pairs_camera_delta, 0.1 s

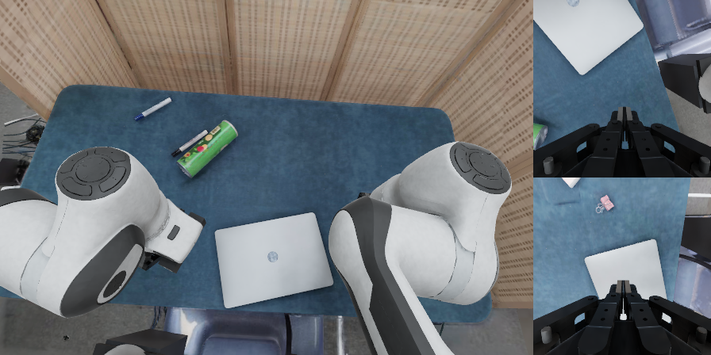R 181 114 611, -15 39 91, -7 91 -40, 1. L -198 137 592, -7 44 90, -43 80 -42, 1. Camera 857, 4 -40 -92

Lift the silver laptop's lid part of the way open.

R: position x=-10 y=-14 z=+32 rotation rx=-0.2 ry=-4.3 rz=-0.3 grip=-1 | L: position x=+32 y=+24 z=+17 rotation rx=-0.2 ry=+4.2 rz=+5.7 grip=-1
